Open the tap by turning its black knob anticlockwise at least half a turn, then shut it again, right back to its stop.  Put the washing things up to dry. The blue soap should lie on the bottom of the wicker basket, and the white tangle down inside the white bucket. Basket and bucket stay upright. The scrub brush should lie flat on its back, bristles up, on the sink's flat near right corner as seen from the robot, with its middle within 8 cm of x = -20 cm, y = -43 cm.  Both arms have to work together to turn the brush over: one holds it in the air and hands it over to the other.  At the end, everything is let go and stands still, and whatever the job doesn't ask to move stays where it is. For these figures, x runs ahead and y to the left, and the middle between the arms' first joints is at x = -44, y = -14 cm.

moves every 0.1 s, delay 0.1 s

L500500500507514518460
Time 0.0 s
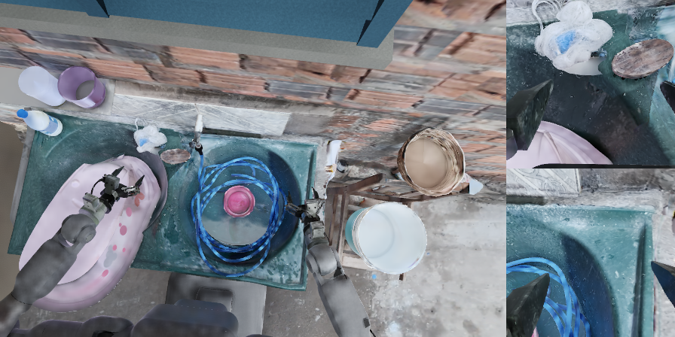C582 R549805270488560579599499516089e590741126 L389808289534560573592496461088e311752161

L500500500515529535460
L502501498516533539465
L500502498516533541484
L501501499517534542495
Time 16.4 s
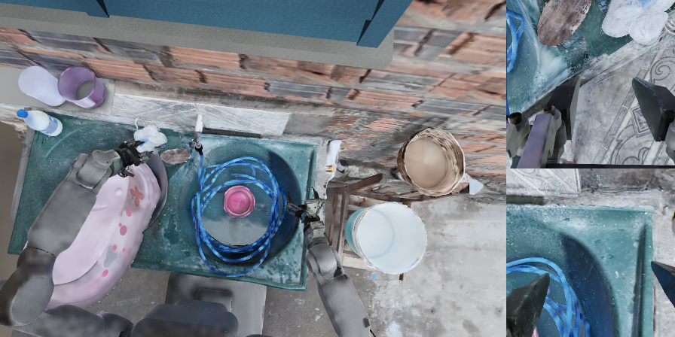C582 R549805270488560579599499516089e590741126 L405792308524589539431487571046e369684199

L468517507496496497500
L471520507496497497500
L473521508496497497500e497515516
L476525510497497497500e499516518
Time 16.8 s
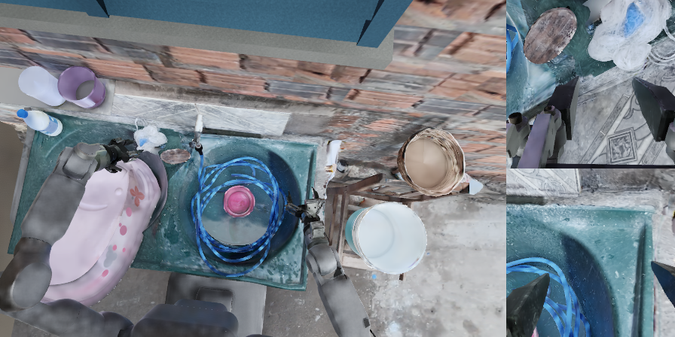C582 R549805270488560579599499516089e590741126 L394799311527590534428495569046e365690204

L478527511497497498500
L484527510498498499500
L488523509
L492519507499499499500
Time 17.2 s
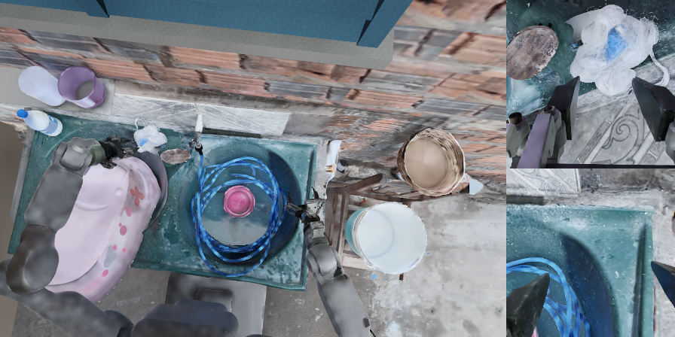C582 R549805270488560579599499516089e590741126 L387809315528591532426499567046e365697211

L495511505
L497509505
L499509505
L499511504
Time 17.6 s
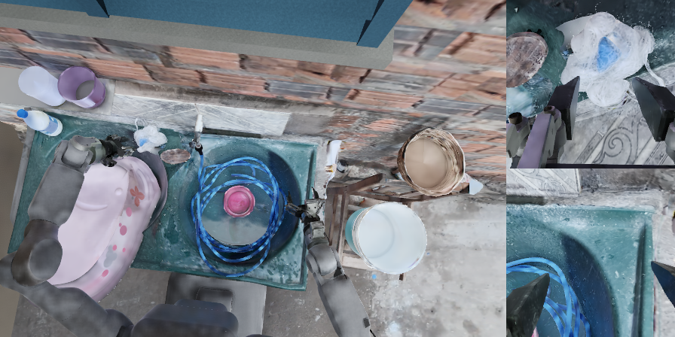C582 R549805270488560579599499516089e590741126 L385814317528591531426500567046e365700214

L498509504
L498507504
L498507504
L498507504
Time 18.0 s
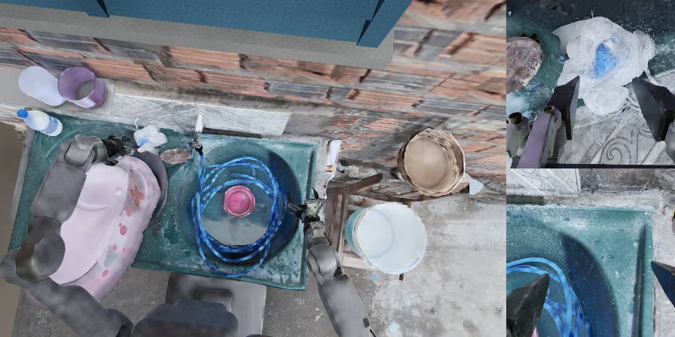C582 R549805270488560579599499516089e590741126 L385817318528591531426500567046e365703216

L498507503
L499504502
hold
hold
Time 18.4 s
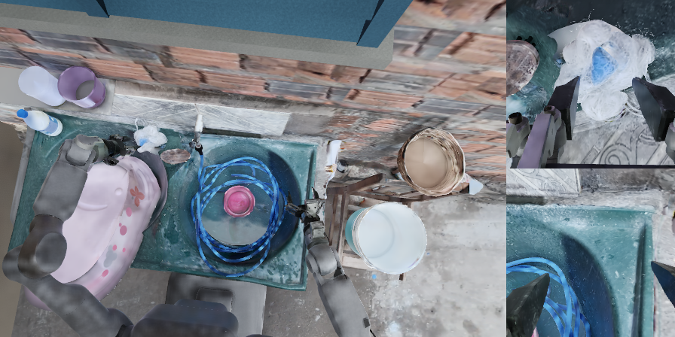C582 R549805270488560579599499516089e590741126 L385819319528591531426500567046e365704217

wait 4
L500503501
L501506502500501500500
L501506501
L501505501500502500500
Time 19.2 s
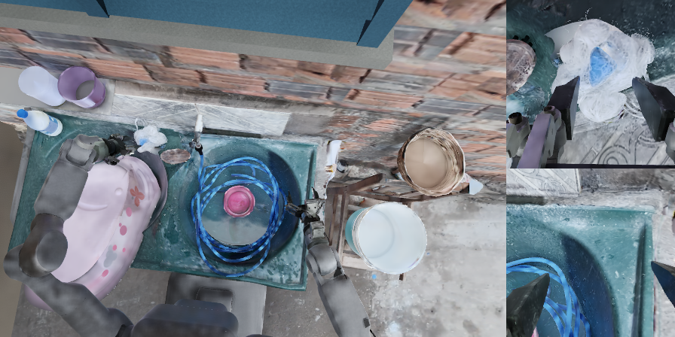C582 R549805270488560579599499516089e590741126 L385821320528591531426500567046e365705218

L502506501
L501506500
L501506501500501500500
L502506502500502501500
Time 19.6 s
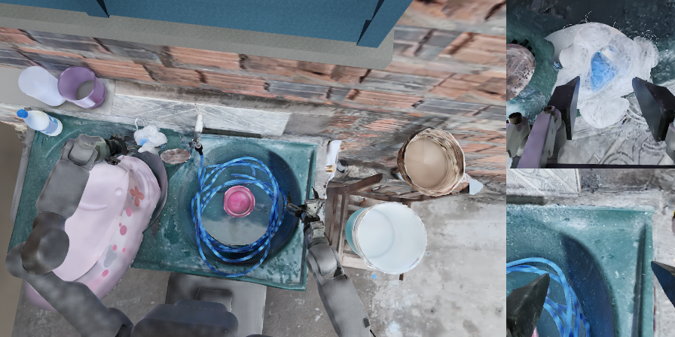C582 R549805270488560579599499516089e590741126 L385823320529590531427500568046e365707219

L501506501
L502505501
L502506501500502500500
L503505501
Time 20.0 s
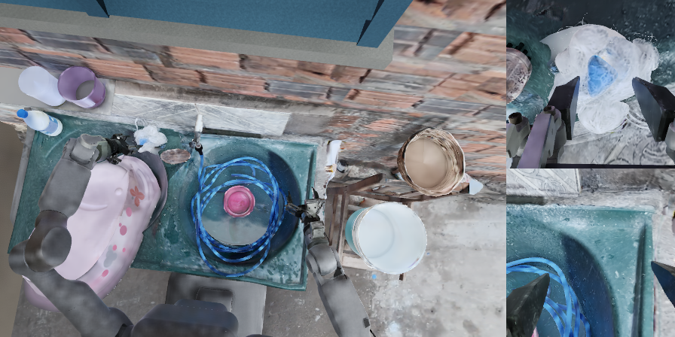C582 R549805270488560579599499516089e590741126 L385825321529591531428499569046e366709220

L502506501
L502506501500502500500
L502505501
L502505501
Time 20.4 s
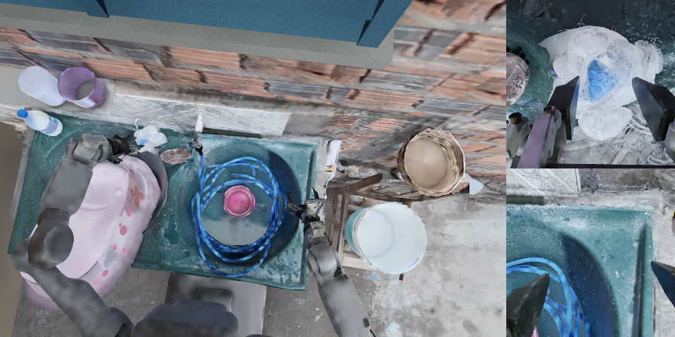C582 R549805270488560579599499516089e590741126 L386827321530590531429499570046e366710221

L503506501499502500500
L503506501
L502505502
L503504502
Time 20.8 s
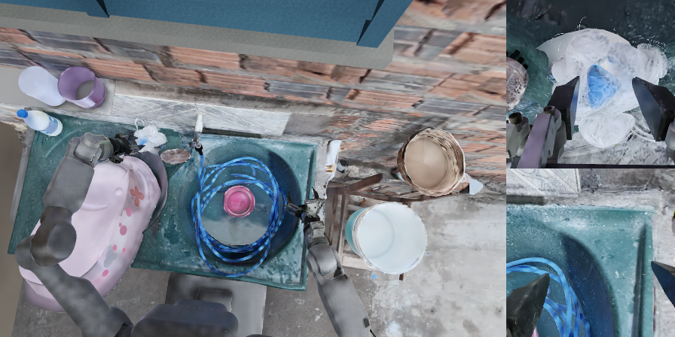C582 R549805270488560579599499516089e590741126 L386830322530591529430500571046e366712223

L504505502
L504505502
L504505502
L500500500
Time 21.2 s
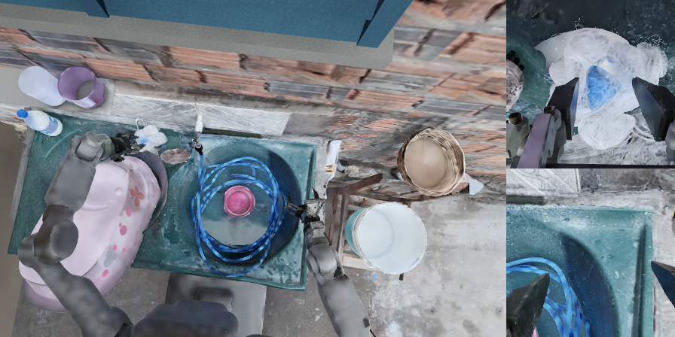C582 R549805270488560579599499516089e590741126 L387831323530591529430500572046e367714224

L500500500
hold
hold
L500501499500500500460
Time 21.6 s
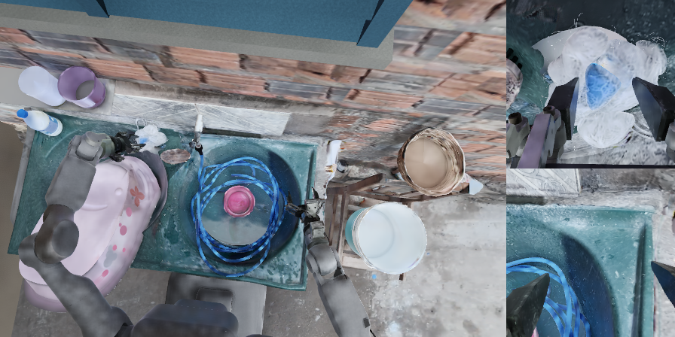C582 R549805270488560579599499516089e590741126 L387831324530591530430500572046e367714224

L500501499500500500460
L500501499500500500465
L500501499500500500472
L500501499500500500472
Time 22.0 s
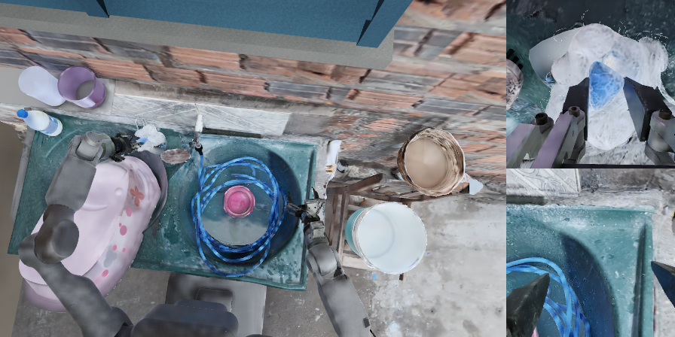C582 R549805270488560579599499516089e590741126 L387831323530591529430500572029e367714224

L500500500500500500472
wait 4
R492496497499498503460 L500485496
R483492493497497505460 L501471491
R481489493497497506460 L502462491
R487490496499498504479 L502476494
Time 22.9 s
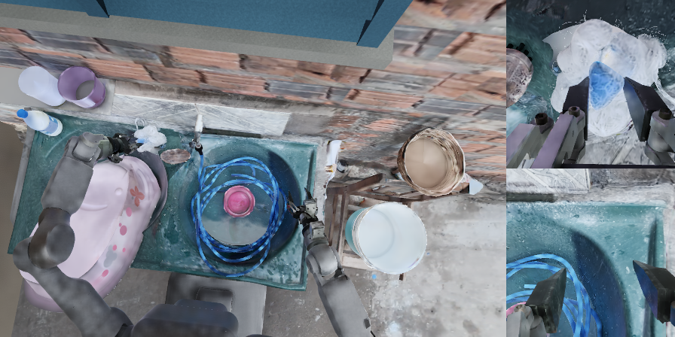C582 R544804268483561577598505518055e590741126 L387824321530591529430500572029e366709221

R488491496498497503491 L507480489502503499490
R482490493497496505500 L513478482504505498490
R479487494498496507500e499492500 L516472482505505497490
R475486491497496508500e499491501 L520477479504505496490
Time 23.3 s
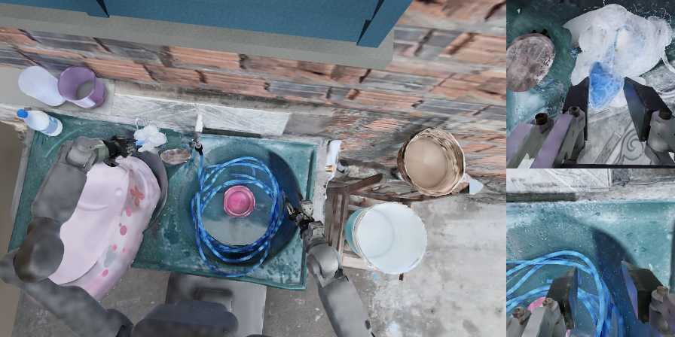C582 R537800266474562574597513522041e590741126 L390815316533589532434498575029e364701214

R472486488495495508500 L522481478505506496490
R469485488495494509500 L523483477505507496490e496481478
R469483490496494510500 L523483477505507496490e497483478
R469482490496494510500e500498505 L522483478506506497490
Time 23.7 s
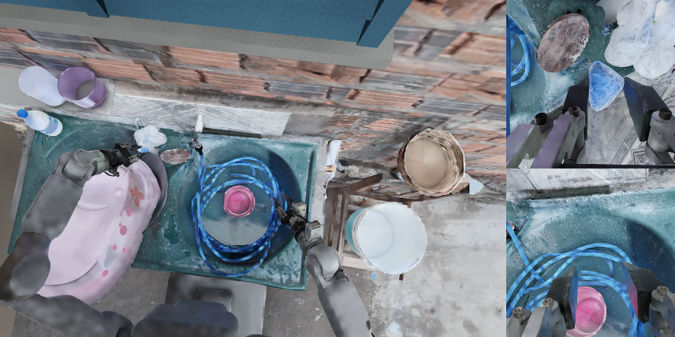C582 R525795261461563567592527528041e590740126 L398807308542584534440497580029e361694205

R469482490496495510500e500497506 L523482477506506497490
R471486488495495509500 L523483476505507496490
R470486488495494509500 L524483478505507496490
R469484489495494510500e497477509 L524485479506506496490
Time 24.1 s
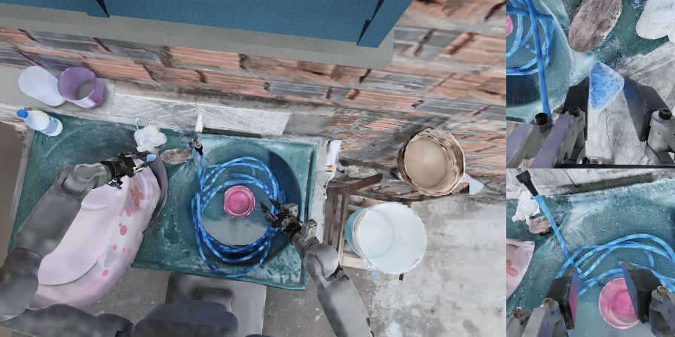C582 R514789258449561561586541532041e590742128 L406801300548580537447493585029e358690198

R470485489495495510500e493455508 L526485478506507496490
R473490488494495507500 L526486478505507496490
R471489488494494508500 L526486480506507496490
R470487488495494509500e489464512 L528487480506507496490
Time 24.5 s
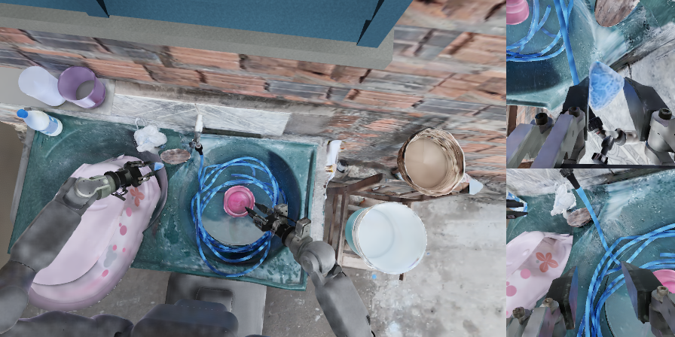C582 R499782252433555551574557536041e588729132 L417795290557573538456488589029e354687190

R471487489495495509500e487461512 L529489480506507496490e500495490
R485497493496497504500 L530490481506508496490e501496492
R496502497 L529492481506508497490
Re491480502 L531492483506507496490
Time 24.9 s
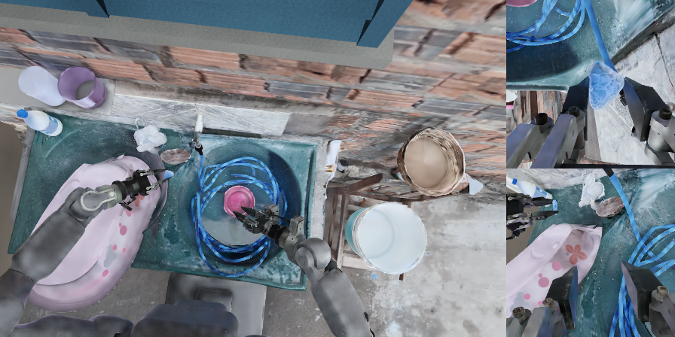C582 R490777249425550544565566537041e585719136 L428790282565566538465483592029e353686186

Re488474502 L532492483506507496490
R503502500 L532494483506508496490
R502501500 L533495484506508496490
Re489479502 L533498485506507496490
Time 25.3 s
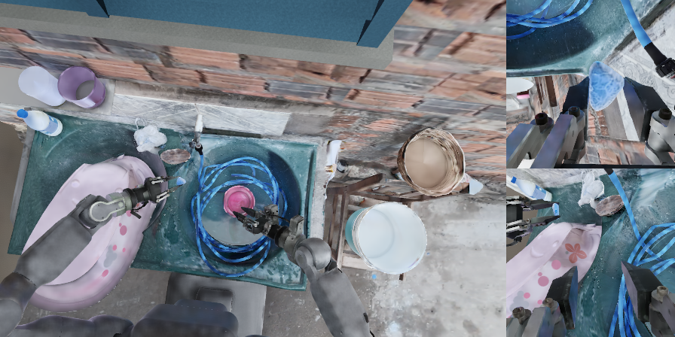C582 R490778249425550544565566537041e583714136 L438788276572559536472477593029e352686186

Re485473503 L533498484506507496490
R502503500 L533499484505508496490
L534500485505508497490
Re488480503 L534500486506507497490
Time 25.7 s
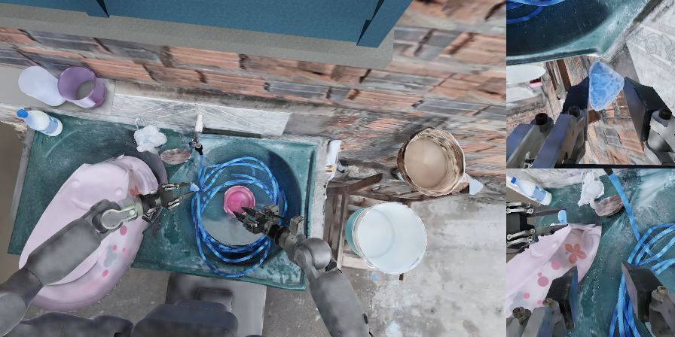C582 R490778249425550544566566537041e580708137 L453786269580551533481469593029e353688190

Re485476503 L534499485506508496490
L533500484505508496490e495514516
L533500486505507496490e492517517
L531498487505506496490
